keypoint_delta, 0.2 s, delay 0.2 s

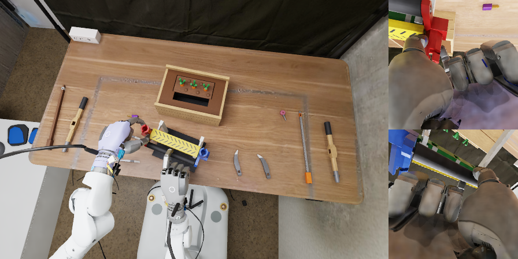R -85 718 106, 9 43 90, -25 88 -40, 18, tips -60 -147 228, -58 -175 230, -30 -142 132, -10 -145 128, 10 -152 121. L -172 684 181, 45 87 22, -42 -2 91, 25, tips -55 156 214, -55 192 217, -24 158 120, -4 160 116, 15 166 107. Camera 882, 0 96 27, 100 0 0

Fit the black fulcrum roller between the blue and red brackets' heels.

R500500500504486506496513494t496507502i499496501r500500500l500500500 L501500499495499514508499486t496493502i498505501
